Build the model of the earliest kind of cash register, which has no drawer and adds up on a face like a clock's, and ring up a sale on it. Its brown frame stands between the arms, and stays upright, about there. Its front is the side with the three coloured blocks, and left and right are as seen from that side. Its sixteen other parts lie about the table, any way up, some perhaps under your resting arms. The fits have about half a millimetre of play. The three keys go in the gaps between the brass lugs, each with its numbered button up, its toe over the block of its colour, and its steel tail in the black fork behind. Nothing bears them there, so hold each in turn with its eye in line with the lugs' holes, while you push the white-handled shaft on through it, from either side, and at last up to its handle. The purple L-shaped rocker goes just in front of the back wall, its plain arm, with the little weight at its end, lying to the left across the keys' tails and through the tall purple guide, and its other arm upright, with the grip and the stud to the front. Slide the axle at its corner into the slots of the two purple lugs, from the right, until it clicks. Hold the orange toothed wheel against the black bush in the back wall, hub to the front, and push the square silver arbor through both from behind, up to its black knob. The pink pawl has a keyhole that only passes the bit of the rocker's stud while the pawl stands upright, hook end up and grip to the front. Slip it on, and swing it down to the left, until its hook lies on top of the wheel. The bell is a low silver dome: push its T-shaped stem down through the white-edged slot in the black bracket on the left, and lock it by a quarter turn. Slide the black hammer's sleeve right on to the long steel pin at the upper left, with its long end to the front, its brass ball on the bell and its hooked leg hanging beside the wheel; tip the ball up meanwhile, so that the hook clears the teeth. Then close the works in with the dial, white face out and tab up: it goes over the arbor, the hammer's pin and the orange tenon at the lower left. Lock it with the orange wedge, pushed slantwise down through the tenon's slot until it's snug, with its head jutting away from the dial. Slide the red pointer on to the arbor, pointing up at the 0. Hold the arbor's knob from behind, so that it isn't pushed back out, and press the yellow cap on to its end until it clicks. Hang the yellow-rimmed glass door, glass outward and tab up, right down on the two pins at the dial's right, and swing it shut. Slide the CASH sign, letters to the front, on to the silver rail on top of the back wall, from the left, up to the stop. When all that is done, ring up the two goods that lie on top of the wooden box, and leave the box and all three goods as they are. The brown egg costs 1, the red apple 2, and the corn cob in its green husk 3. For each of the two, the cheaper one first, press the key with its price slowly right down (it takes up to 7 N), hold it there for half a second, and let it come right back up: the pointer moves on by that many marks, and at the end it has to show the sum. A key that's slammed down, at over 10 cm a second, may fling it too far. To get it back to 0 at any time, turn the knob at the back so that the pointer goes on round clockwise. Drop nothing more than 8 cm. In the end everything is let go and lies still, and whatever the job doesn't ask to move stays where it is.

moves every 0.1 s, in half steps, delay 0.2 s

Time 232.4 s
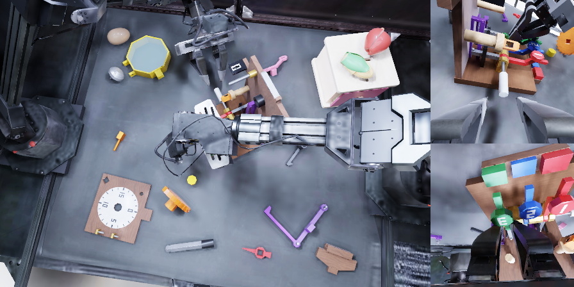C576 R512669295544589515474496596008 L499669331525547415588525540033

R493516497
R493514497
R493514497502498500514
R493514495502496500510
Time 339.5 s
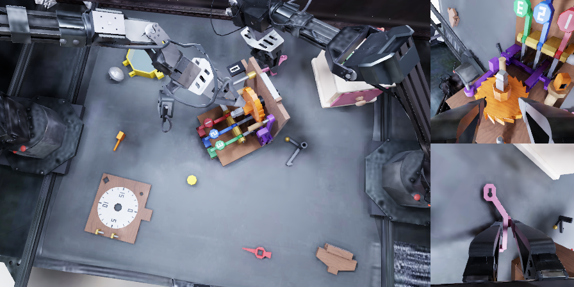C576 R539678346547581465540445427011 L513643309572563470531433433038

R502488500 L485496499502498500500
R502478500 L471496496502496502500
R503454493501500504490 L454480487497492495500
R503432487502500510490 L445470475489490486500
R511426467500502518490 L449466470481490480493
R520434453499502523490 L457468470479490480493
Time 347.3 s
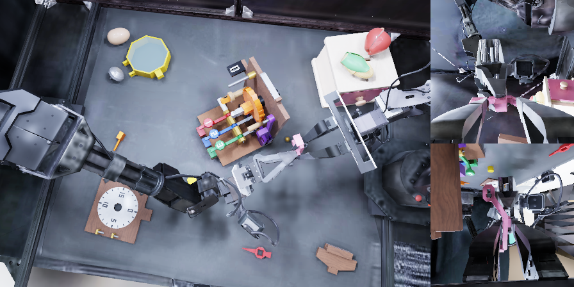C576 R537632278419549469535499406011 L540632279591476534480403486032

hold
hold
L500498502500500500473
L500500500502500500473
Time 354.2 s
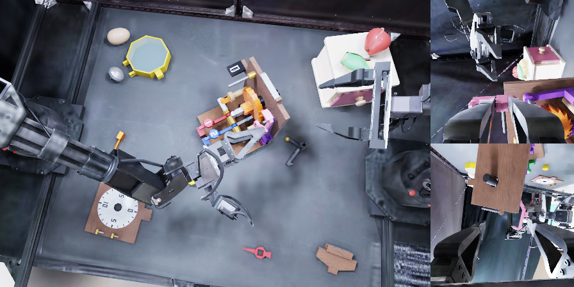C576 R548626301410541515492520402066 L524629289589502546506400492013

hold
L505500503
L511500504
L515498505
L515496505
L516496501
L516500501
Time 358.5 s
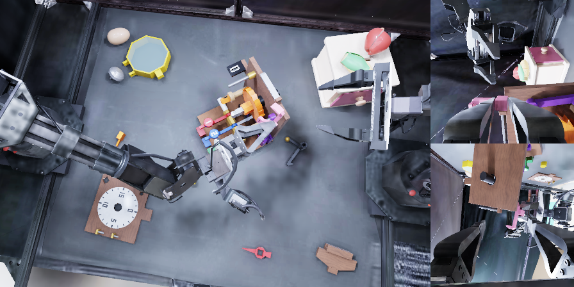C576 R548625299409539512494516401066 L529629293589502546506401492013

R483466448468482515500 L485492477497528495490
R483464448469482517500 L486492474499532494490
R480462445469482517500 L485492470499534494490
R481462441469480517500 L488494472500524498490
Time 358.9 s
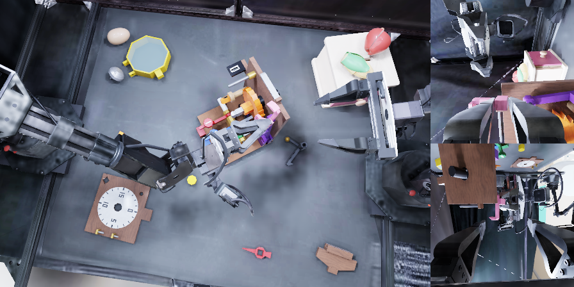C576 R545622290406533496503496400066 L527630294592501538504400493013

R482466445470480515500 L490494472500514500490
R487474460478484511500 L492494471500510500490
R489478468480488511500 L490496472500508500490
R491480469482490510500 L490494473498506498490
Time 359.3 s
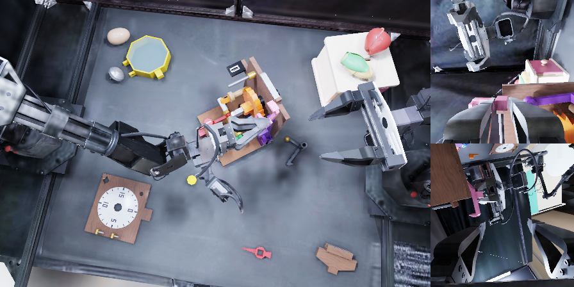C576 R542617282404523482514480403066 L527630293596500529502400493013

R491482469483490508500 L491496475498506498490
R494488473485490505500 L493496477
R495492477487492505500 L496498480
R499494484488494503500 L497498488
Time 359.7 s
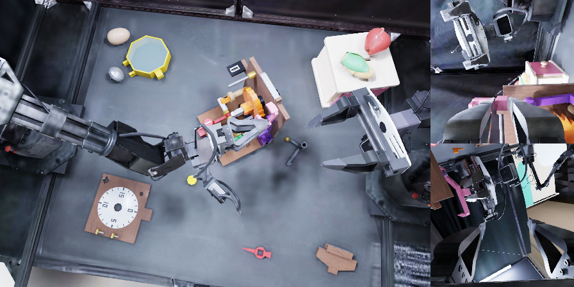C576 R541614278404516475520473406066 L526630292596500528501400493013

R498496482490494502500 L499498494
R498496482490494502500
R498494480488494503500
R497494478489494504500
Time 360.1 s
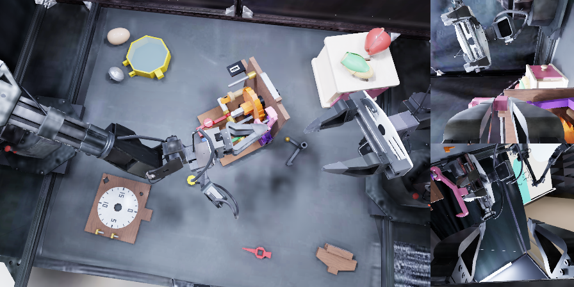C576 R540613276405513472523469408066 L526629290596499526501400493013

R499498484490494502500
R501500487494496501500
R502500491
R502502491
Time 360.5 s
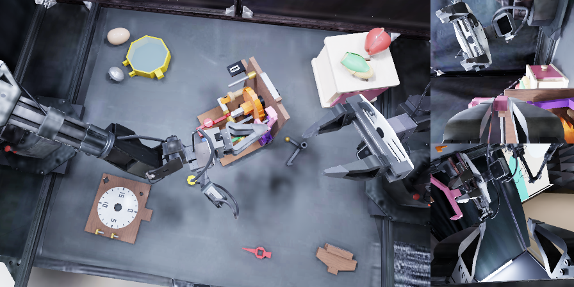C576 R539612274405510469525465410066 L526629290596499526501400493013

R502500491
R502500491
R501498494
R501498496
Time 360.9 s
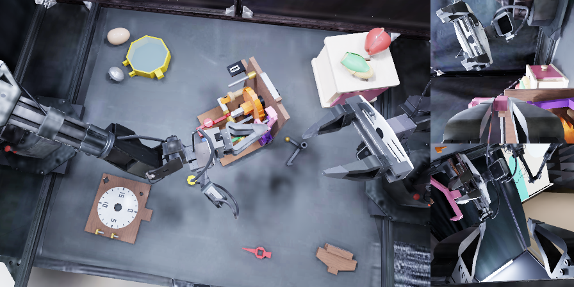C576 R539612274405510469525464410066 L526629290596499526501400493013

R501500496
hold
hold
hold
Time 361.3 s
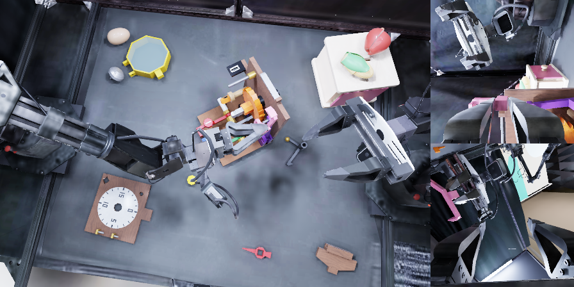C576 R539612273405509469526464410066 L526629290596499526501400493013

hold
L500502498503500495490
L499500496504502489490
L499506494505504487490
L498514492508504488490
L499520496505502495490
L502520498
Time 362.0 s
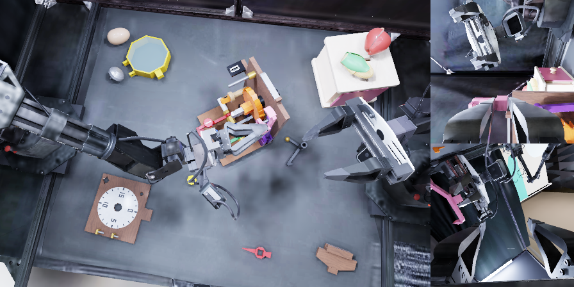C576 R539612273405509469526464410066 L525626289596491525492401492013

L502518502
L502520502
L500518502
L502520502
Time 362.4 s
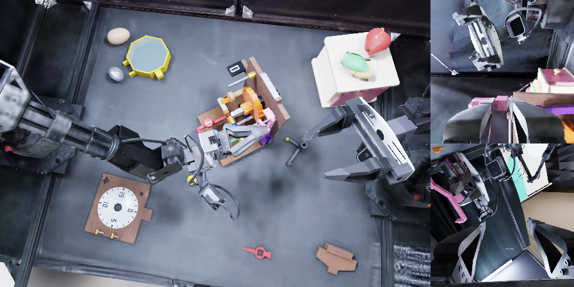C576 R539612273405509469526464410066 L525626289596488524490401491013

L500514502
L501508504
hold
hold
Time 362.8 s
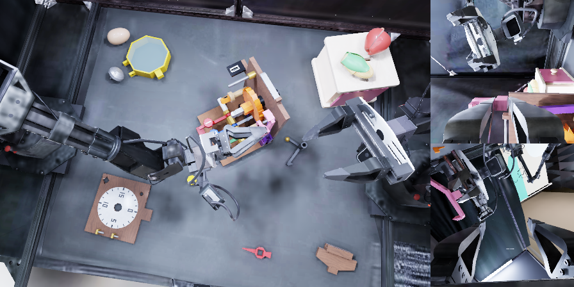C576 R539612273405509469526464410066 L525628289596489524491401490013

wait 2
L503502503
L504502507
L508502507
L508500510
L508496509
L507492503
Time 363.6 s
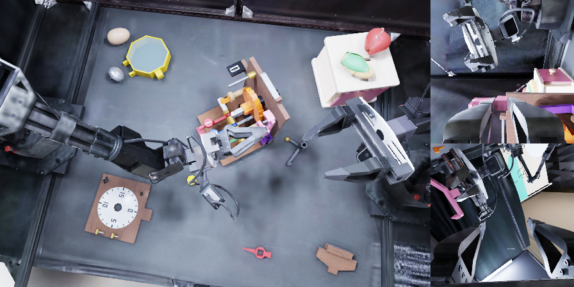C576 R539612273405509469526464410066 L526630289597490523492401490013

L507492503
L506490501
L504490501
L505492503
L503494503
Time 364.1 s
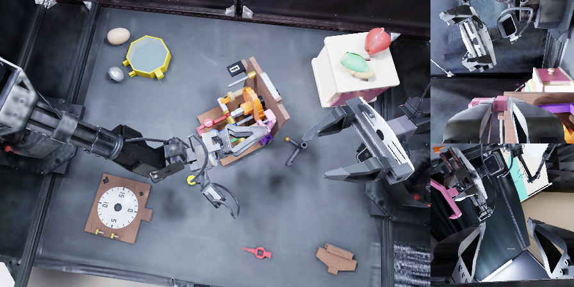C576 R539612273405509469526464410066 L526630289597490524492401490013

L502496502
hold
hold
hold
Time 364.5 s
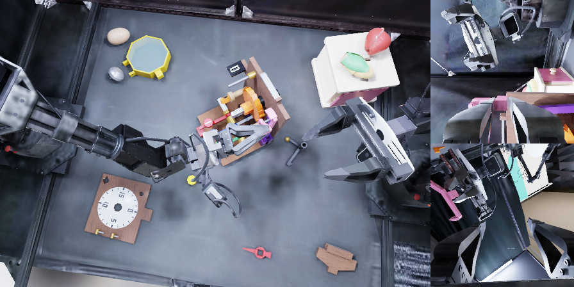C576 R539612273405509469526464410066 L527629290597489524492401490013

hold
L502498500
L502496502
L503498503
L502498502
L504498501
L504498501
L504500501
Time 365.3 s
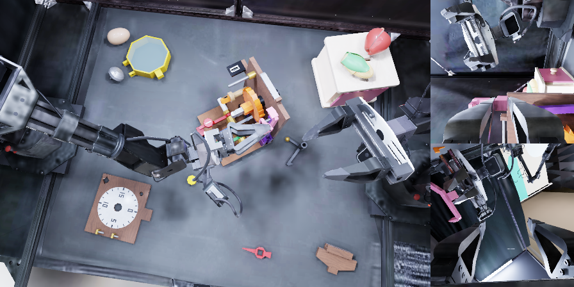C576 R539612273405509469526464410066 L527629290596489524491401491013

hold
hold
hold
hold
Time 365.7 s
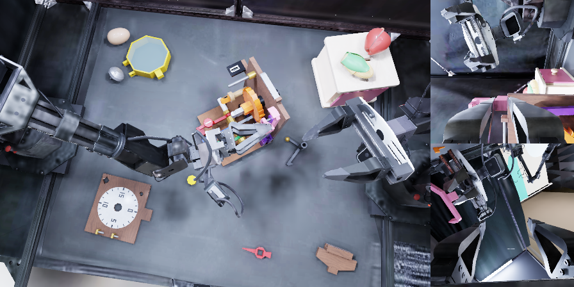C576 R539612273405509469526464410066 L528629290597489524491401490013

hold
L500502502
L503500503
L503500505
L503502503
L503500503
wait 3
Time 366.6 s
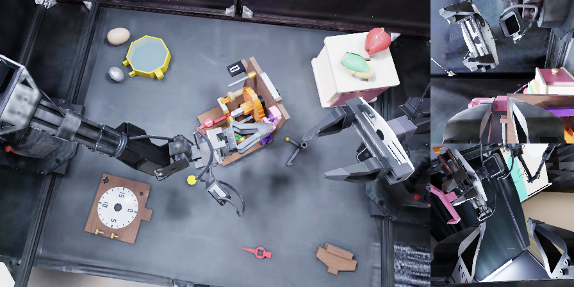C576 R539612273405509469526464410066 L529629291597489524491401490013

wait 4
L503500503
L505502503
L505502505
L505500505
L507502505
L507500505
L505500503
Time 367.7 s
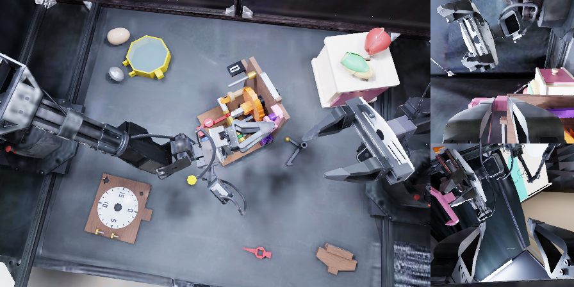C576 R539612273405509469526464410066 L529629291597489524491401490013

L502502500
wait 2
L500496502493500495490
L497498507484498493490
L496498509480498492490
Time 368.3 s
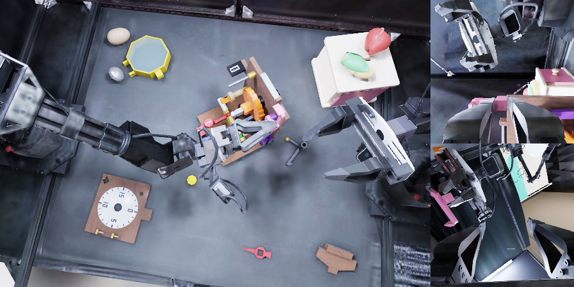C576 R539612273405509469526464410066 L530629292597489524491401491013

L497496513477496491490
L496496509477496491490
L496496511477496491490
L497500507487498495490
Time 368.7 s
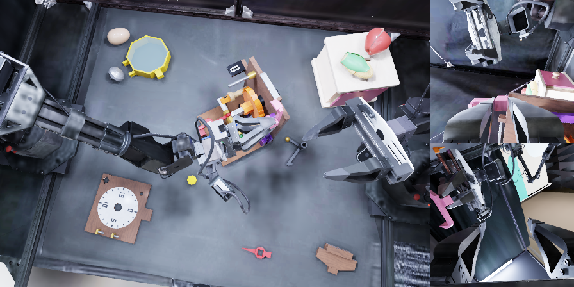C576 R539612273405509469526464410066 L530628293596487526486401503013

L499502504
L498502502
hold
L498504502
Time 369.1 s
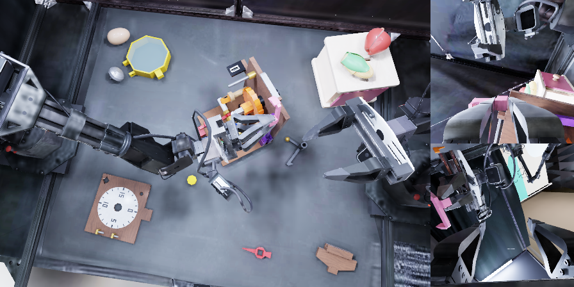C576 R539612273405509469526464410066 L529627294595486528482402511013

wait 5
L497500507486500493490
L492496512474500483490
L491498516467500481490
L490498519465500481490
L489502517465500481490
L489504517465500481490
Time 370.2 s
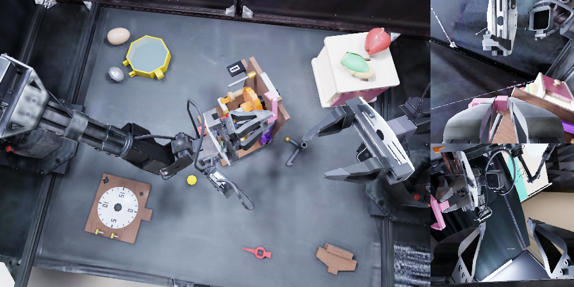C576 R539612273405509469526464410066 L528627296593482531473408527013

L489504517465500481490
L489506517466500483490
L490506519466500483490
L489508517466500483490
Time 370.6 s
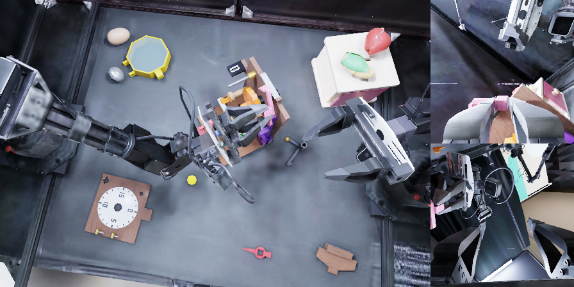C576 R539612273405509469526464410066 L527626299590478536461421548013

L489510515466500483490
L491508514465500481490
L490512512464500483490
L490512512464498483490
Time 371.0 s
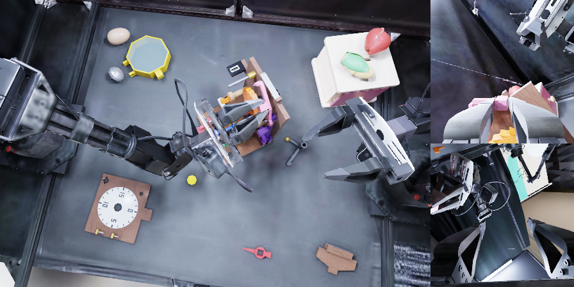C576 R539612273405509469526464410066 L525627302588476542453440565013

L495510505479498490490
L495510505481500490490
L495512507475500487490
L495508505479500490490
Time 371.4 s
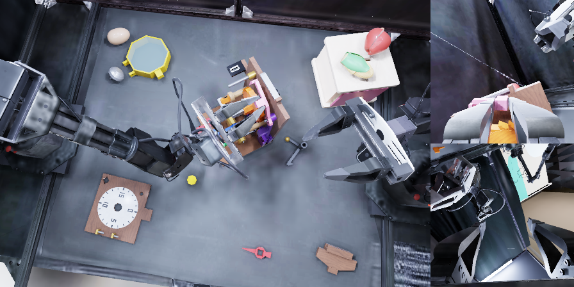C576 R539612273405509469526464410066 L524628304585476547447459574013

L495512503480500492490
L495514505475500489490
L497510503479500490490
L498506498491500498518
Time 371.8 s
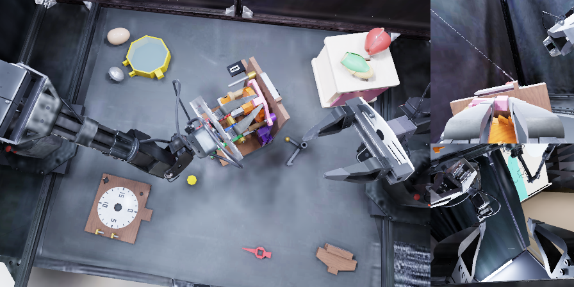C576 R539612273405509469526464410066 L523630306583477551444477580013

L499504496500500502518
L501500494502500502513
L502498489
L502498489
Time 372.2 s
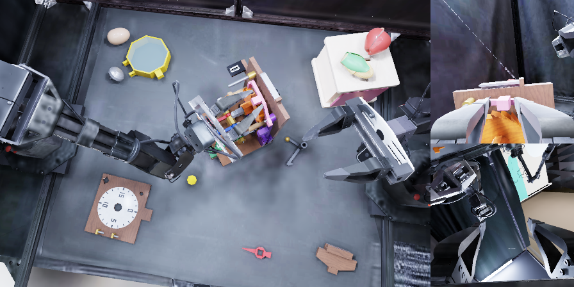C576 R539612273405509469526464410066 L522631307581478554442485580028

L502496489
L502496491
L503496493
L501496494
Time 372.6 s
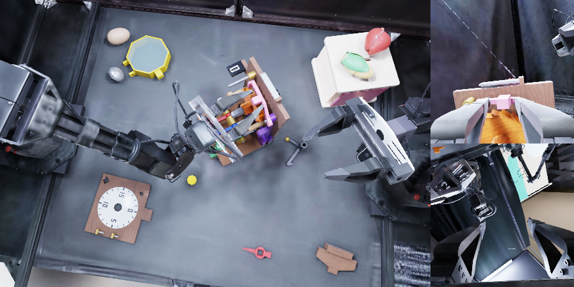C576 R539612273405509469526464410066 L522632307581478554442484580029

L501498494
L501498496
hold
hold
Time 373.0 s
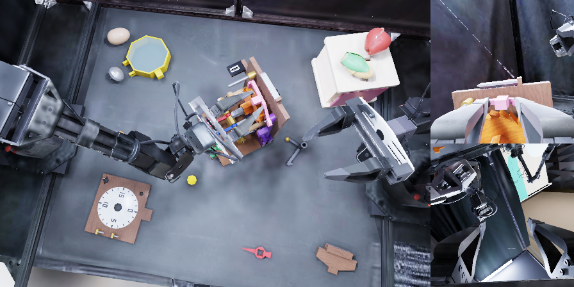C576 R539612273405509469526464410066 L522631307582478554443483580029

hold
R495488503513496505500 L490502492
R487476507529492512500 L481506486
R484466510538490516500 L465510473499504504500
R482464512541490518500 L456510467496508509500
R481464514541490518500 L457496460492516518500
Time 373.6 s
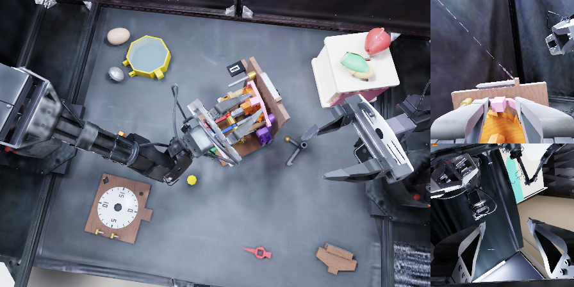C576 R538610273406509466531475408066 L521632305582478553443483580029

R481464516541490518500 L464488455489522525500
R483464518541490520500 L471488461486524530500
R483466518541490520500 L475494469484526532500
R483466518541492520500 L477506480485526534529
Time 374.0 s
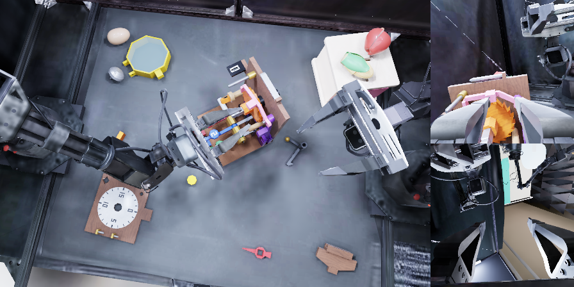C576 R535605274408508461539501408066 L516631296589489545454481587029

R485466517542492522500 L477516491485526534529
R485466517542492522500 L475530509483524534517
R485468517542492522500 L473542526481522537500
R485468517542490522500 L463554539482518539500
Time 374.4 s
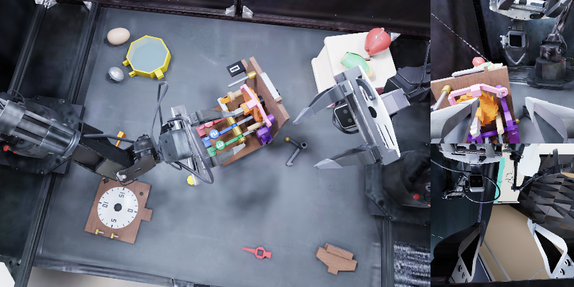C576 R533600275410508456544527414066 L513632290595511528474482595056

R485468517542490522500 L454560543482516539500
R486470521540492522500 L445564541484512540500
R490470521540492524500 L438564542484510540500
R493476516529494518500 L451546529488506529500
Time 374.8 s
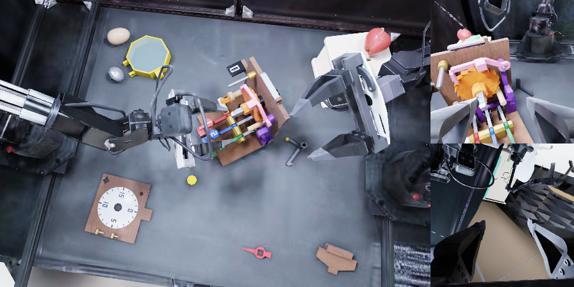C576 R530596277413508452545551427066 L507640295593534515489489599057

R493476516529494518500 L447546528490504529500
R491476514533494519500 L438550528488502531500
R493478514528496516500 L447542528491500526500
R495476513530494518500 L450536531493498522500
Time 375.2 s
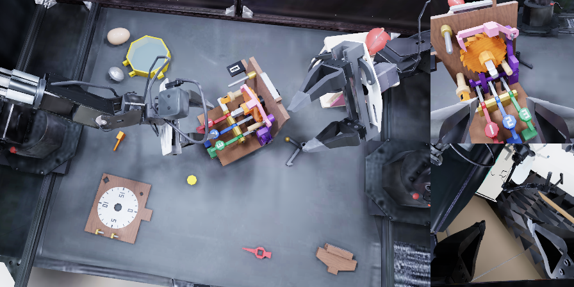C576 R528594279415508448543567440066 L499648299585552507495495600057

R494474518536492523500 L446532534494496522500
R492476520538492524500 L433542531489498525500
R495480515526496517500 L449534521490498519500
R498484511514500509500 L472524512494498511500
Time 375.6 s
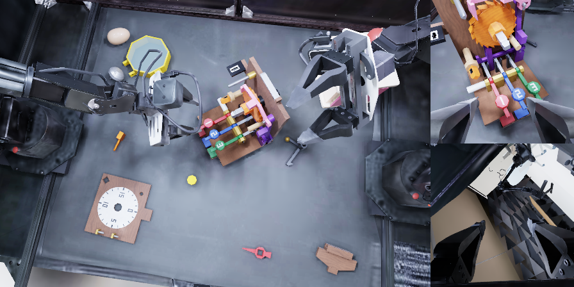C576 R527592280417509445539581455066 L490653304578562504497498600057

R502484508508502507500 L485516505497498505500
R502486508508502507500 L488512503
R501488506507502505500 L491510504
R501486506505502505500 L491512504
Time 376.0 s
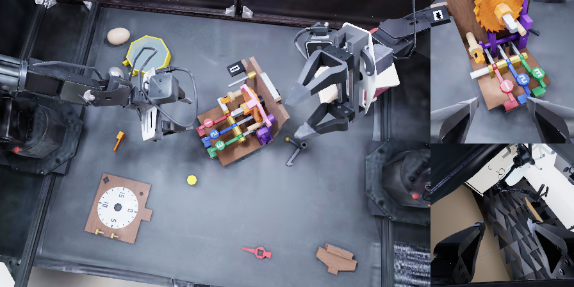C576 R526591281418510444537584461066 L486655305575566502497500600057

R501490506505502505500 L493508504
R502492502 L497506503
R500492500 L497504503
R500494500 L498502502
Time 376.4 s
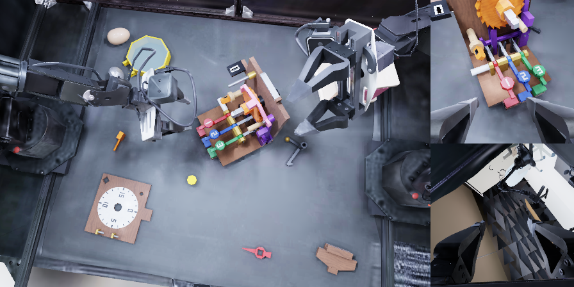C576 R526590282417510445535586463066 L485656306574567502496501600057

hold
hold
hold
R495502513512496508500 L514494491491508498500
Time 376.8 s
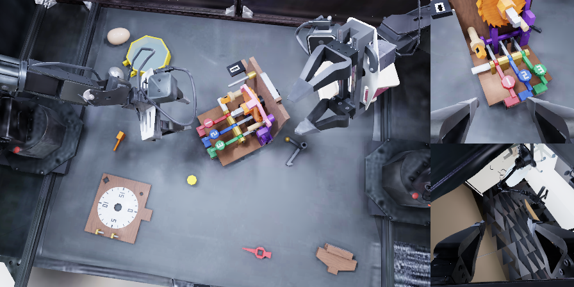C576 R526590282417509445534587463066 L485656306574567502496501600057

R487506527525492513500 L520492488486510501500
R489508525518494508500 L528486486480510494500
R487514527521494510500 L527486484472512496500
R486516532528490514500 L526488478464516502500
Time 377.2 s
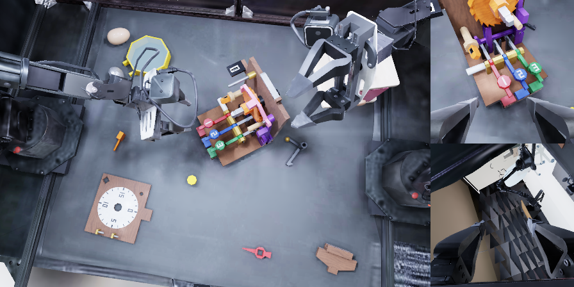C576 R525589284418509444530591472066 L486656304573569496502503600057

R486520540532488518500 L510498481465518516500
R487520542532488518500 L493508487471520525500
R487524544532488518500 L475518499478520531500
R489524543532486518500 L465522508481516535500
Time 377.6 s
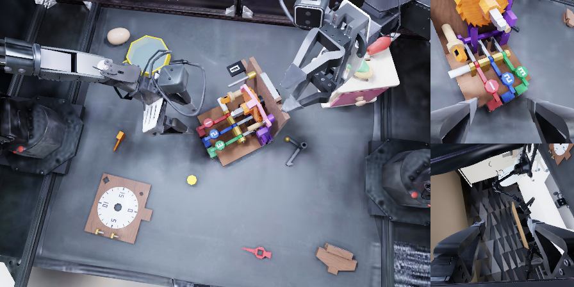C576 R523591290420511441521597491066 L487656301568569477510523597057

R489526545531486520500 L457524518486510540500
R492528547531486520500 L450524523489508541500
R494530546531486520500 L447522530492506541500
R494530548531486520500 L444520535493502542500
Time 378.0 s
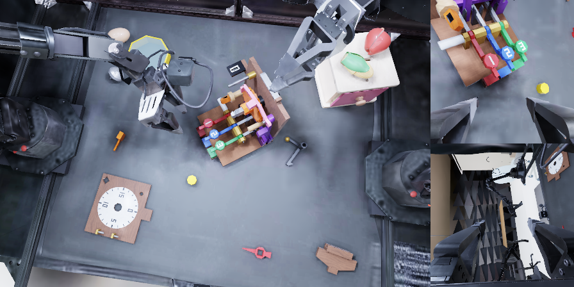C576 R521595298424514437507599513066 L479661302549579463510537592057

R496530546531486522500 L441516539497498544500
R498532546531486522500 L439516542499498543500
R502534547529486522500 L438512544501496543500
R502536547529486522500 L438508546501494543500
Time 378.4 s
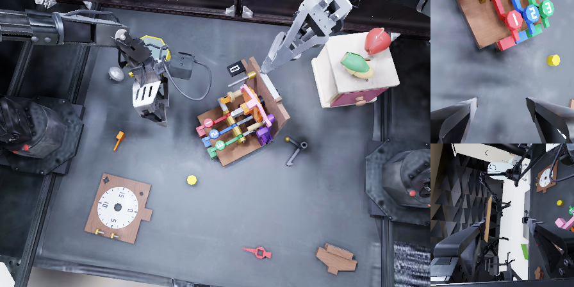C576 R520600306427516434491594533066 L468665308526588459499542591057

R504538546527484523500 L437504550505492542500
R506538546528484525500 L437502550505490542500
R508540545528484525500 L438498552507490541500
R510540545528484525500 L438496552509488541500
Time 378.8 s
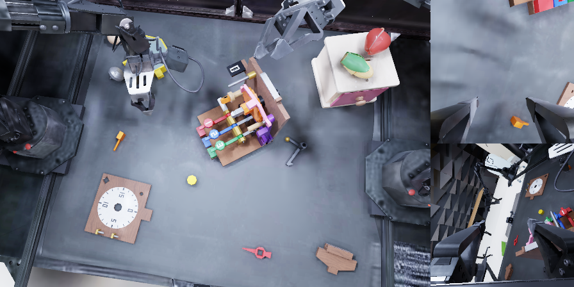C576 R520606314431517430472583548066 L455667316503592461484539591057

R512542546528484525500 L438492552511488541500
R514542544526484525500 L438490552511486541500
R516544544524484526500 L440486554513486540500
R518546543524484526500 L440484554515486540500
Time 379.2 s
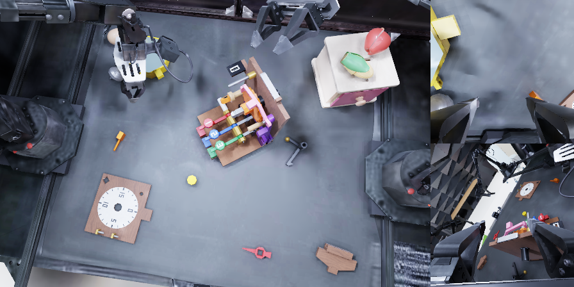C576 R521614323434519427454567558066 L443667325482592465468528590057

R515550540524484526500 L461494568515490533500
R512554536522484526500 L480504578517494529500
R509540525514488515500 L493508561512496518500
R505546515511488514500 L501508543509498512500
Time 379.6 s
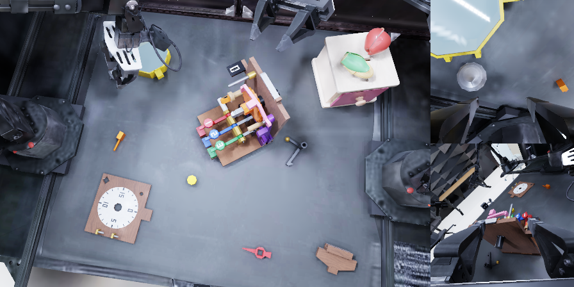C576 R524623331438519424437547562066 L433666335464588470457512589057

R501558514514486519500 L506508538508500509500
R501552512512488516500 L509506531505500505500
R497552507509488514500 L506500519
R497548503507488515500 L504498509
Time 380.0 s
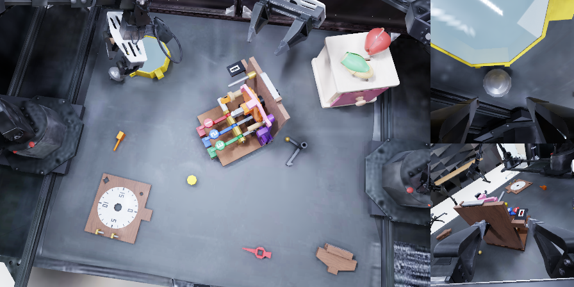C576 R524633334442518421427533561066 L433668342457587474456505589057

R496544501507490513500 L503496505
R496538499506490509500 L505496505
R493528497503492505500 L505496505
R495522495503492503500 L505496505
